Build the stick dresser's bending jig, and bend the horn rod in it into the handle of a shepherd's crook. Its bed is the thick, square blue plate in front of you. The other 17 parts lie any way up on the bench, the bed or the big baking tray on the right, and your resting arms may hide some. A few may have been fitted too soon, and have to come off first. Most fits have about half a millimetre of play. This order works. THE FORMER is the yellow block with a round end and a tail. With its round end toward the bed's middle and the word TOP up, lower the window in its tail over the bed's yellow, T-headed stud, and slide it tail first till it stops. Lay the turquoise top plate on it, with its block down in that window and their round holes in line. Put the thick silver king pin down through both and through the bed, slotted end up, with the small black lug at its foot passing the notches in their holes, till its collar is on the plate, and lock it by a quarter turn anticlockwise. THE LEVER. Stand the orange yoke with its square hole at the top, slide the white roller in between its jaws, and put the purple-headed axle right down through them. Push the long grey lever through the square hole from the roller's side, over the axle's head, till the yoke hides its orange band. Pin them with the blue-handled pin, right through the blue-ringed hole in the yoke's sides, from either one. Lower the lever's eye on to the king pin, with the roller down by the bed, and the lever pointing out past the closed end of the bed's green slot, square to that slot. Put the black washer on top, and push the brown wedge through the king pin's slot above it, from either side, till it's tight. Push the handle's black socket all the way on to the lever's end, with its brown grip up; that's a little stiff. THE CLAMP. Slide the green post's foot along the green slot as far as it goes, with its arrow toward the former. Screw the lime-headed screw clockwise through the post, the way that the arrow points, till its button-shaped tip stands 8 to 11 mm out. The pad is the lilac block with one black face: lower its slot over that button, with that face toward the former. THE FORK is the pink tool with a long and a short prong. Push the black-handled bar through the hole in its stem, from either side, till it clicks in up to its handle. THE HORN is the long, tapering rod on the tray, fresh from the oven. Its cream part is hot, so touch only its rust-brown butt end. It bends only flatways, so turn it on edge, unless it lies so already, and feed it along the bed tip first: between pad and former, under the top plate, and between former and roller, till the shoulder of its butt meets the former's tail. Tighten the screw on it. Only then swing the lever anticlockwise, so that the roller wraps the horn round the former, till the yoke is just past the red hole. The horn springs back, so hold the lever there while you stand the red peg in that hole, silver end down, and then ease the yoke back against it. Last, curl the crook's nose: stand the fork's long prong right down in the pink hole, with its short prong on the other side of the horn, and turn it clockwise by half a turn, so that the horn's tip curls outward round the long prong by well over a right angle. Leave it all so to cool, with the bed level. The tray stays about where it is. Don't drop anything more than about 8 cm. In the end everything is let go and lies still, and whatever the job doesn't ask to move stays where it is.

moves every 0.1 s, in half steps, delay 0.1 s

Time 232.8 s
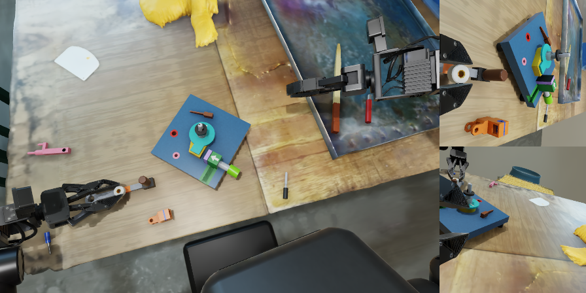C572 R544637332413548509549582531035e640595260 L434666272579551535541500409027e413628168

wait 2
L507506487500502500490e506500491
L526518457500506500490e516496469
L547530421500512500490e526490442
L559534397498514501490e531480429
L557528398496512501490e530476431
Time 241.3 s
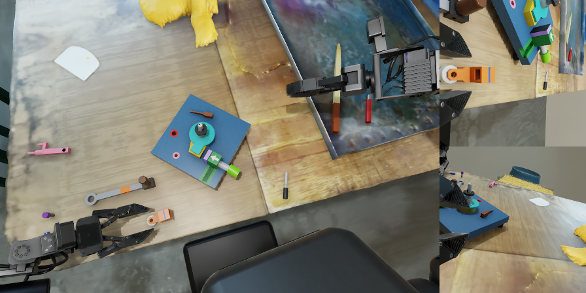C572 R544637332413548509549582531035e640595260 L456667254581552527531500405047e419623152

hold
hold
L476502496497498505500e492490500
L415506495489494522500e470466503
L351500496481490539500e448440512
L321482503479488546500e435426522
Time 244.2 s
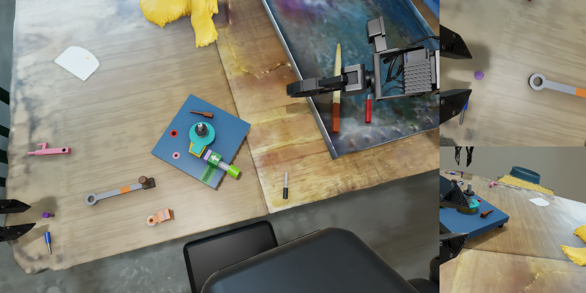C572 R544637332413548509549582531035e640595260 L379664255521597512549500413041e396588167

L506510499
L506510499
L506512501
L504512501
L504510501
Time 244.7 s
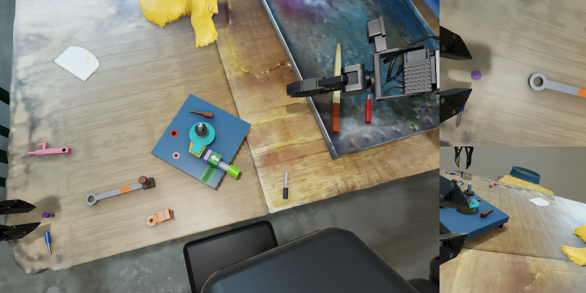C572 R544637332413548509549582531035e640595260 L380666255521597512549500413041e396588167

L504510501
L506510501
L504508501
L504508499
L504508501
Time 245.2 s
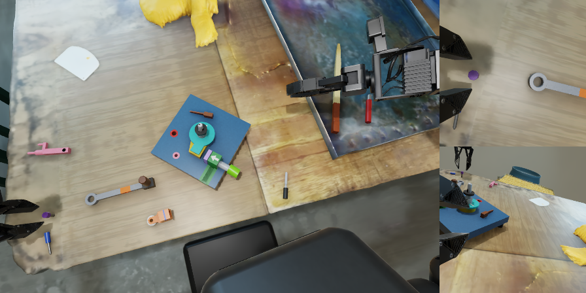C572 R544637332413548509549582531035e640595260 L381668255521597512549500413041e396588168

L504508501
L504506501
L504506499
L504506499
L504504501
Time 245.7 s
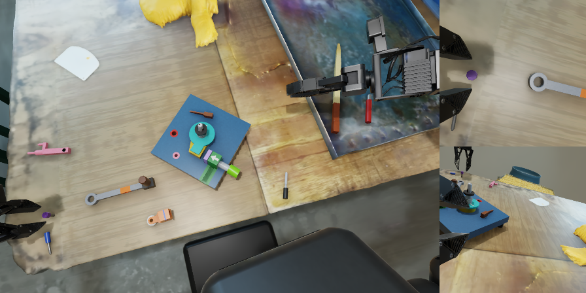C572 R544637332413548509549582531035e640595260 L381669255521597512549500413041e396589168

L502504500
L502504500
L502506499
L504506501
L504506501
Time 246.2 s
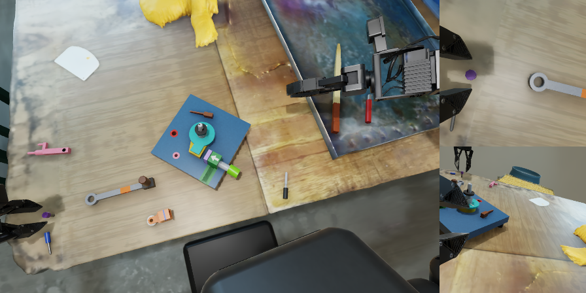C572 R544637332413548509549582531035e640595260 L381670256521597512549500413041e396589168

L504506501
L504506501
L502504500
hold
hold
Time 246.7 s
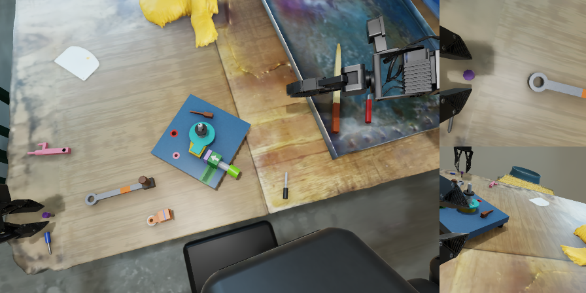C572 R544637332413548509549582531035e640595260 L382671256521597512549500413041e396589168

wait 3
L502500499498500500460
L500500500498500500460
L500500500500500500469
L500500500500500500486
L500500498500500500486
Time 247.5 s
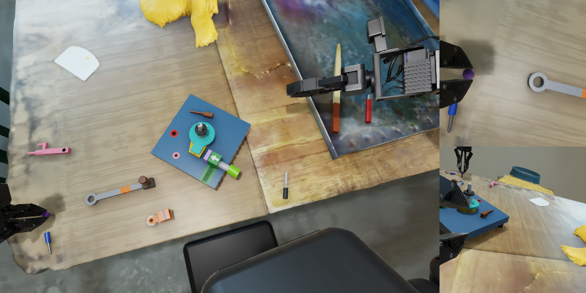C572 R544637332413548509549582531035e640595260 L382671256522597512549500413015e396588168

L500500500500500500486
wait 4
L500492500
L500484500
L500460502
L498442501
L497432505
L497434505
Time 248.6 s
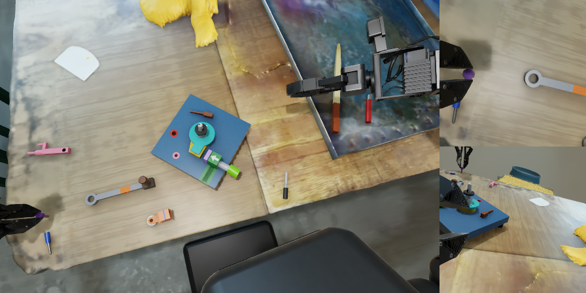C572 R544637332413548509549582531035e640595260 L382662255522597511549498413015e396588167

L497458505
L495484505
L496498501
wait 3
L513500507500506500490e497498505
L552502522499522504490e492494519
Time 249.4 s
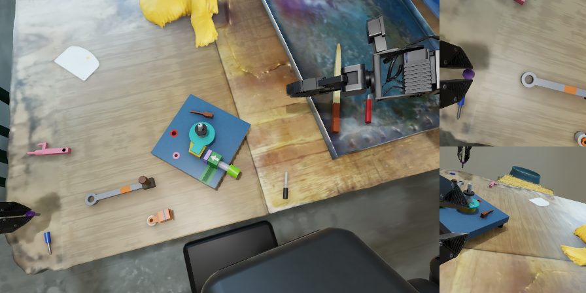C572 R544637332413548509549582531035e640595260 L382657256522597511548499412015e396588169

L609508536496546507490e486488536
L659514539494566507490e479486555
L695520525495578505490e478488567
L713522500497582503490e481492572
L712520473498580500490e486496571
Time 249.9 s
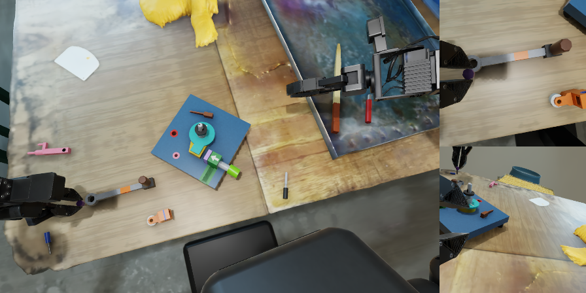C572 R544637332413548509549582531035e640595260 L421660263518598498495499400015e392586179

L689516454499572496490e489502565
L650512449499558494490e494504552
L593506460499536496490e496504534
L538502480499514498490e498502516
L509502496
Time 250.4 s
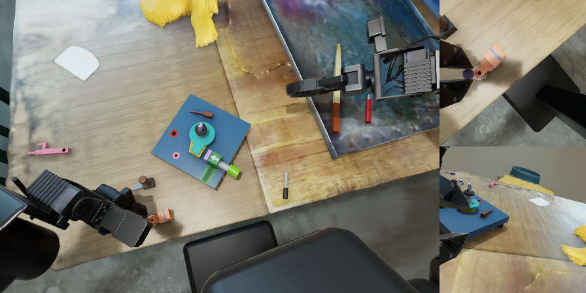C572 R544637332413548509549582531035e640595260 L452662254519598490455499411015e390586190

hold
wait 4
L502504499
L502506499
L502506499499500498490
L502504500
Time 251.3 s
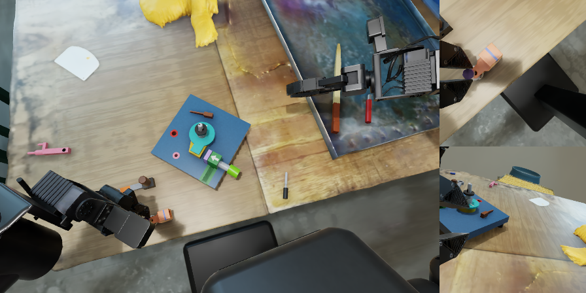C572 R544637332413548509549582531035e640595260 L453662254520597490455499410015e390586191

L502502500
L502504499
L502506499
L500506500
L500506500
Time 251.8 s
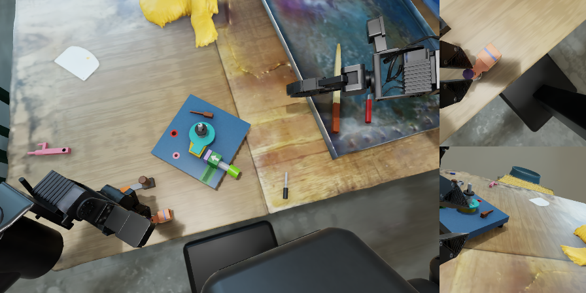C572 R544637332413548509549582531035e640595260 L453663254520597489456499410015e390586191

L500504500
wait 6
L500502500
L500504500
L500504500
L500506500
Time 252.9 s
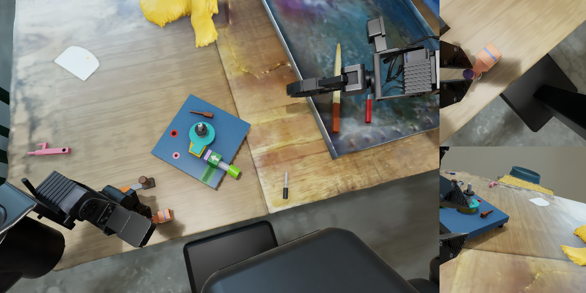C572 R544637332413548509549582531035e640595260 L453664254520597489455499410015e390586191

L500506500
L498504500
L498504500
L498504500
L500506500
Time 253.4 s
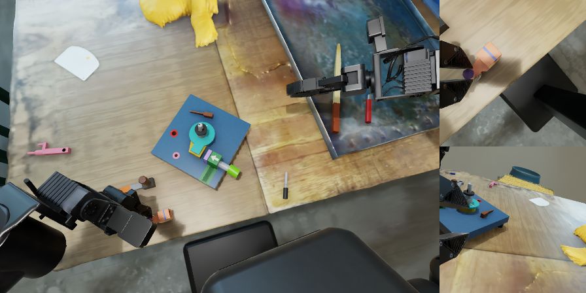C572 R544637332413548509549582531035e640595260 L453666253520597489455499411015e390586192

L500506502
L498506500
L498504500
L498504500
L498504501
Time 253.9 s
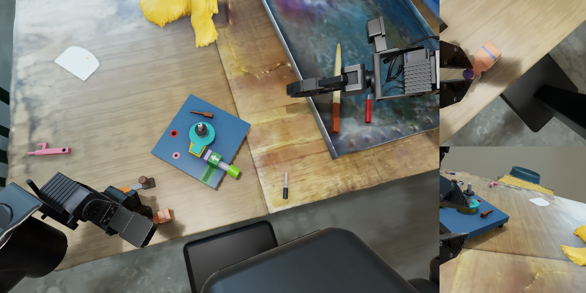C572 R544637332413548509549582531035e640595260 L453667254520597489455499411015e390587192

L500506502
L500506500
L500506500
L498504500
L498504500
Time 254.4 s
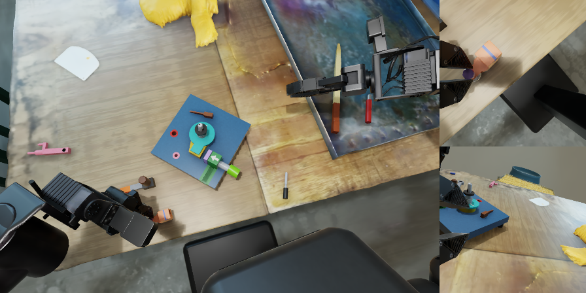C572 R544637332413548509549582531035e640595260 L453668254520597489455499411015e390587192

L498504500
L498506500
L498506501
L500506500
hold
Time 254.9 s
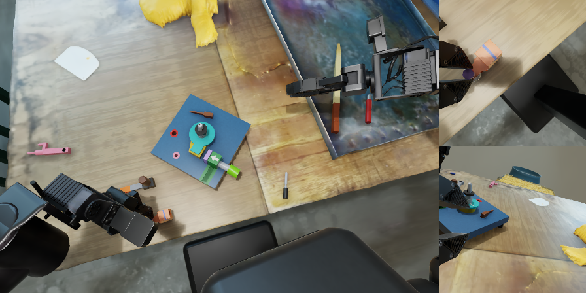C572 R544637332413548509549582531035e640595260 L453669254520597489455499411015e390587192

L500504500
L500504500
L498506500
L498506501
L498506501
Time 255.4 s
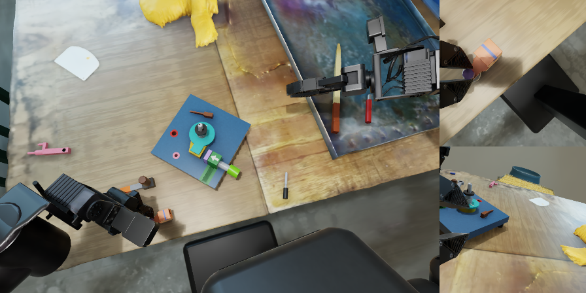C572 R544637332413548509549582531035e640595260 L453670254520597489455499410015e390587192

hold
L500504500
L500504500
L500506500
L500506500
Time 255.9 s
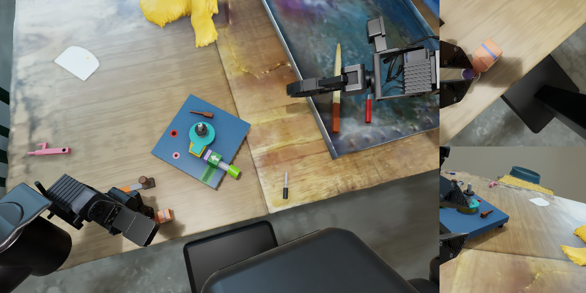C572 R544637332413548509549582531035e640595260 L453671254520597489455499411015e390587193

L500500500
hold
L500498500
L498496500
hold
L500498500500500500522
L500498500500500500522
L500498500500500500519
L500498500500500500508
hold
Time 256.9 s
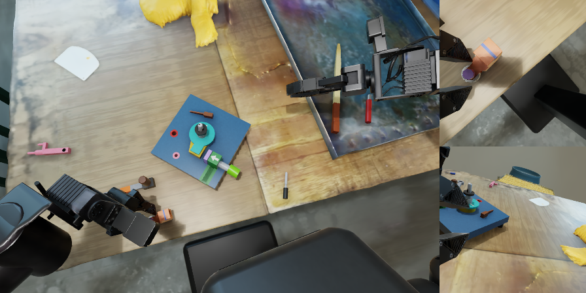C572 R544637332413548509549582531035e640595260 L453671253520597489455499411035e390587193

hold
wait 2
L500492500
L500484500
L500472502
L500464502
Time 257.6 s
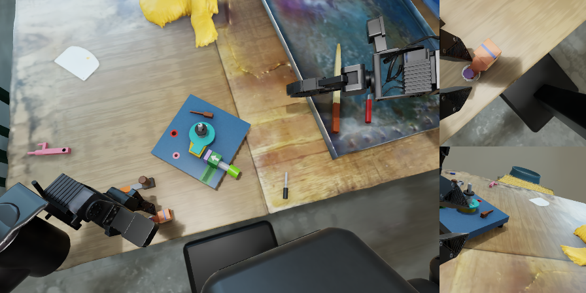C572 R544637332413548509549582531035e640595260 L453668253520597488455499411036e390587192

L499460504
L499460504
L499476506
L499492504
hold
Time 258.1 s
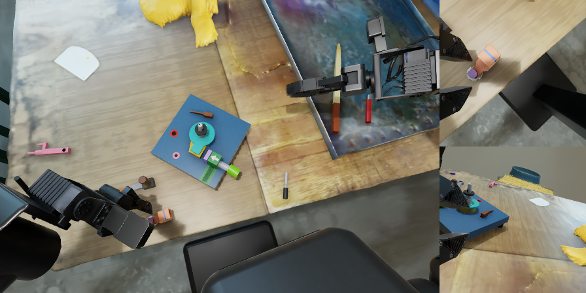C572 R544637332413548509549582531035e640595261 L453661253520597489455499411036e390586191

hold
R494502499498498501500e497506505
R475510494491496510500e489520514
R447520490484494523500e478536524
R422532482478492532500e465548535
R404536473476488533500e451554544
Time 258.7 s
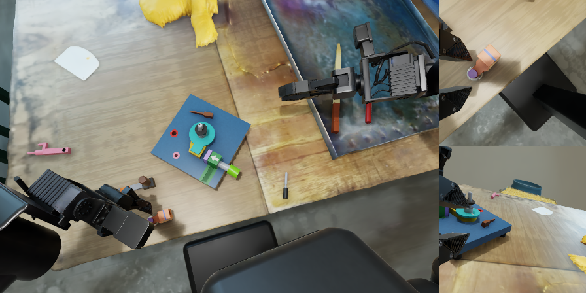C572 R534640330406535502534591525035e635601266 L453661253520597489455499411036e390586191

R393540465474484533500e439554551
R388536460474482533500e430548555
R394536455475480527500e425538556
R402534453479480520500e426528553
R419528459484482515500e432518544
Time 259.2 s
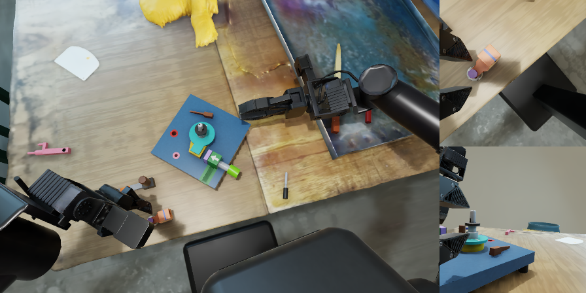C572 R508648319402507481505600506035e621611277 L453661253520597489455499411036e390586191

R440524466489486510500e447512533
R466516480495492503500e467504519
R487508493e486500509
hold
hold
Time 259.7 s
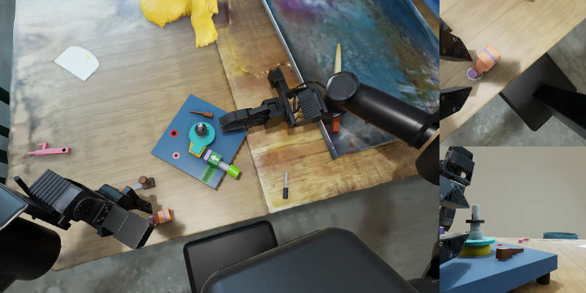C572 R500651314403501475501600501035e612614282 L453661253520597489455499411036e390586191

hold
hold
R494500499500500500489
R486500497500500500489
R483500494500498502492
R484500490
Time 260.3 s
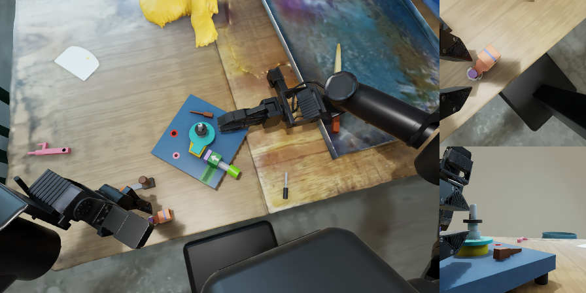C572 R498651314403501474500600501025e612614282 L453661253520597489455499411036e390586191

R491504494
R491502496
R487502493
R488500491
R490502491
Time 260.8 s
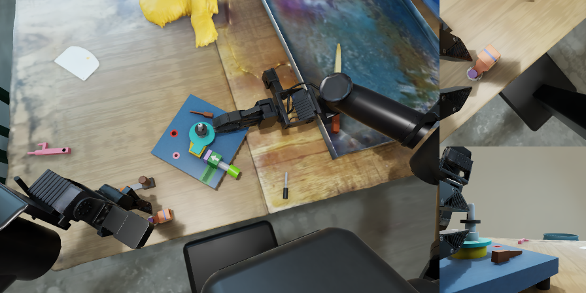C572 R495651313403501474500600502025e610615283 L453661253520597489455499411036e390586191

R491502494
R491500494
R491500494
R491500494
R491502494
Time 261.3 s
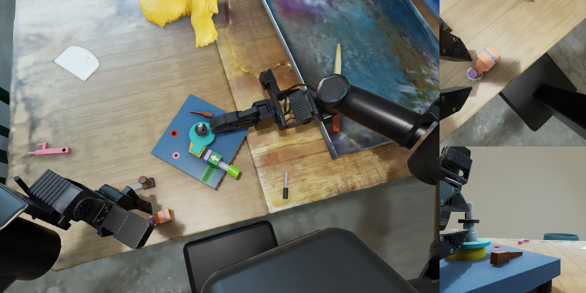C572 R493651312403501474500600502025e610615283 L453661253520597489455499411036e390586191

R493502494
R495500495
R495500495
R493500494
R495500495
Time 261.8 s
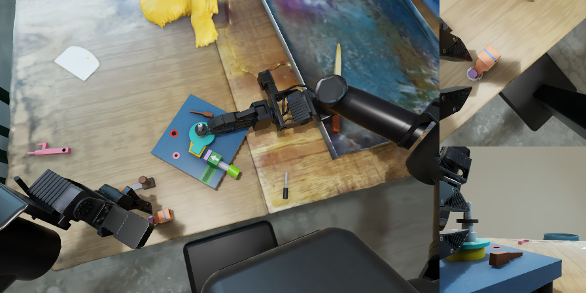C572 R492652312403501474500600502025e609616283 L453661253520597489455499411036e390586191

R495500495
R495502495
R495502495
R495500495498500500500
R495500495
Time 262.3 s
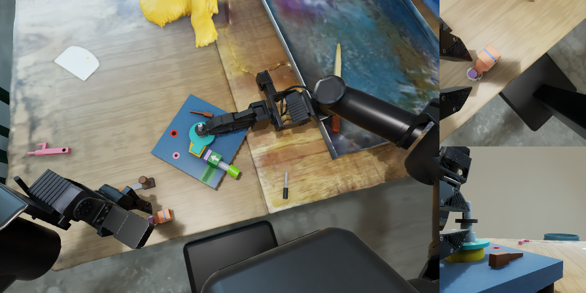C572 R491652311403501474500600501025e609616283 L453661253520597489455499411036e390586191

R496502493
R495502495
R495500495
R497500495
R499502496
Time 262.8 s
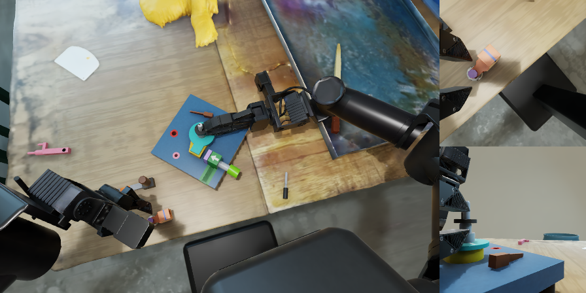C572 R490651311403501475500600501025e608616283 L453661253520597489455499411036e390586191

R499502496
R499502496
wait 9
R500502498498498500495
R500502498498498500495
R500502500500500500492
R500500500500500500492
R500498500500500500492
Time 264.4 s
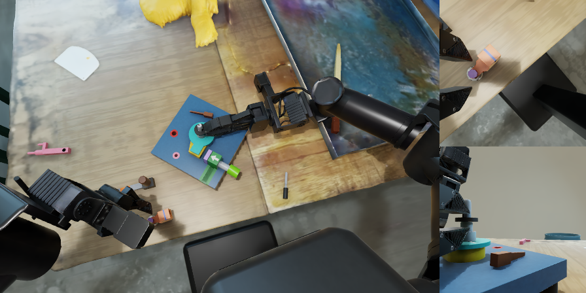C572 R490652310403501474501600500017e608617283 L453661253520597489455499411036e390586191

R500496500500500502493
R500494502500500502494
R500496502500500500495
R500498502500500500495
R500500502500500500495
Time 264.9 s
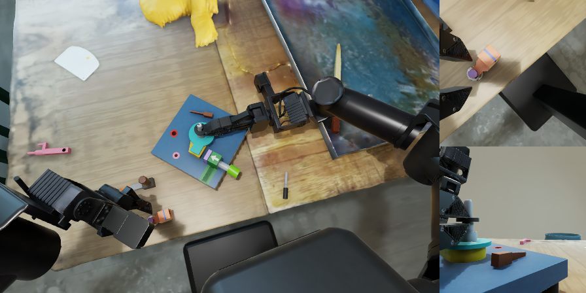C572 R490652310404500474500600500006e608617283 L453661253520597489455499411036e390586191

R500500502500500500495
R500500502500500500495
R500500502502500500495
R500500502502500500506
hold
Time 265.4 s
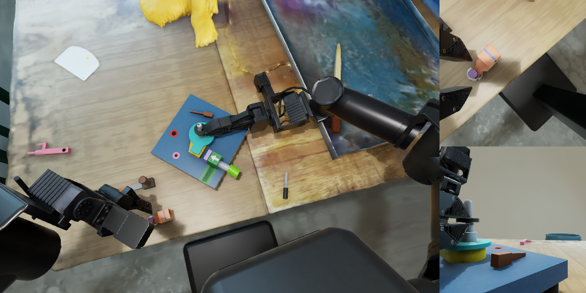C572 R490652310404500473500600500006e608616283 L453661253520597489455499411036e390586191

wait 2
R500498500
R500496500
R500494500
R500492500
R500490502
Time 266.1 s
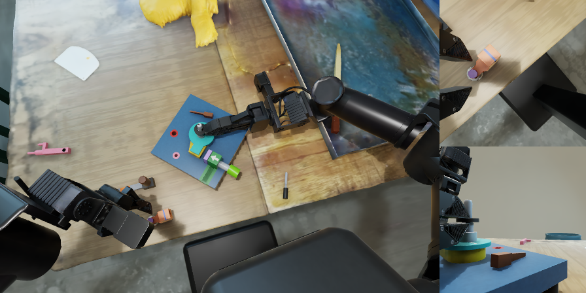C572 R490652310404501473501600500006e608616283 L453661253520597489455499411036e390586191

R500490502
R500488500
R500486500
R500486502
R500486502
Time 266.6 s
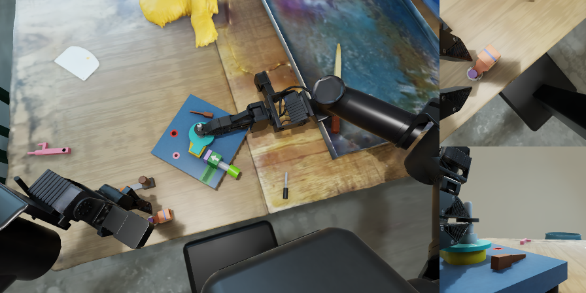C572 R490651310404501473501600501006e609616283 L453661253520597489455499411036e390586191

R500486500
R500486500
R500486500
R500486502
R500486502
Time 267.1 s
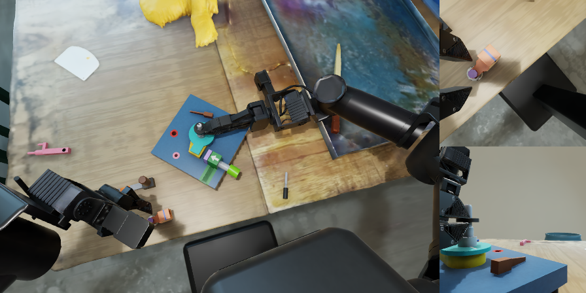C572 R490650310404501473501600501006e609616283 L453661253520597489455499411036e390586191

R500486500
R500486500
R500486500
R500486502
R500486502
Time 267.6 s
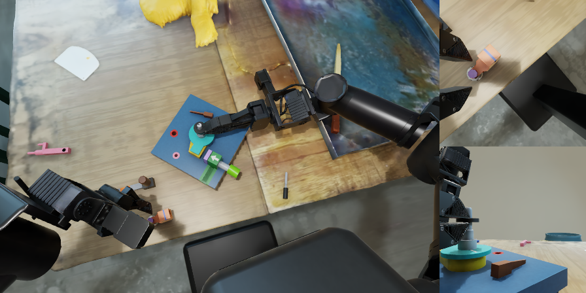C572 R490649310404501473501600501006e609615283 L453661253520597489455499411036e390586191

R500486500
R500486500
R500486502
R500486502
R500486500
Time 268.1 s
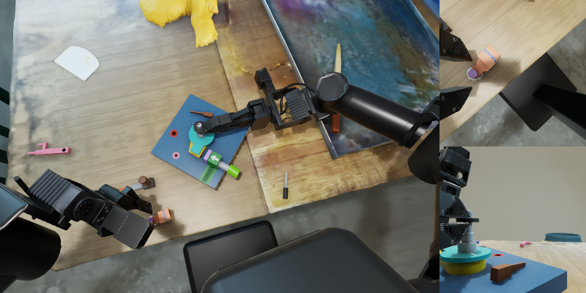C572 R490648310404501473501600501006e610615283 L453661253520597489455499411036e390586191

R500484500
R500486500
R500486502
R500488502
R502486500
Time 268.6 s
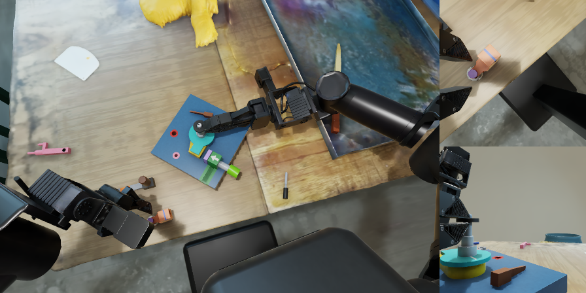C572 R490646310404501473501600501006e610614283 L453661253520597489455499411036e390586191

R500486500
R500486502
R501488502
R502486500
R500486500
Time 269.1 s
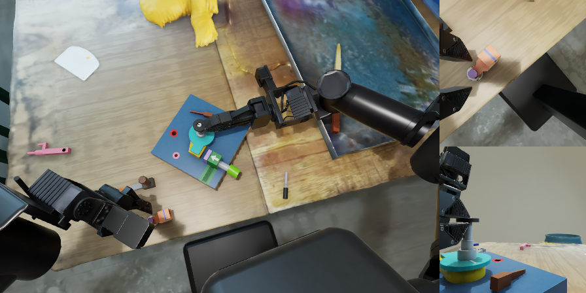C572 R490645310404501473501600500006e610614283 L453661253520597489455499411036e390586191

R500490500
R501490502
R501490502
R502490500
R502490500
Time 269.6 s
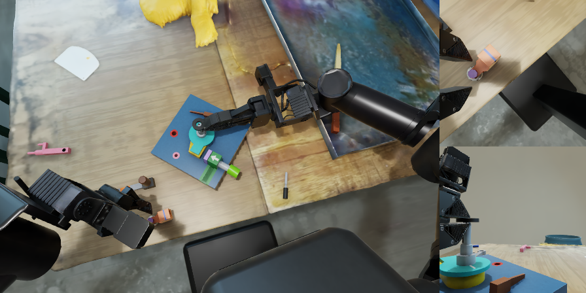C572 R490643310404501473501600501006e611613283 L453661253520597489455499411036e390586191

R504490501
R504490501
R502494500
R501496502
R501496502
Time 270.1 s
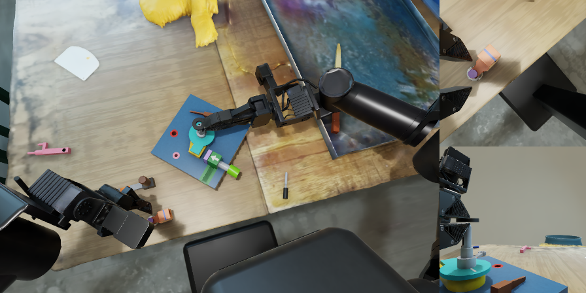C572 R490642310404501473500600501006e611613283 L453661253520597489455499411036e390586191

R502496500
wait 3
R500490500498500500490
R500484500
R500456500
R500432500
R502450500
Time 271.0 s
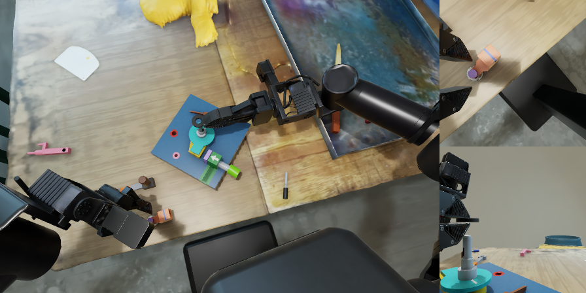C572 R490634310404500474501600499006e613611283 L453661253520597489455499411036e390586191

R502484500
hold
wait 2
R511506505505502495495e511490498
R546518521516504483495e532462493
R594528547530510468495e559428483
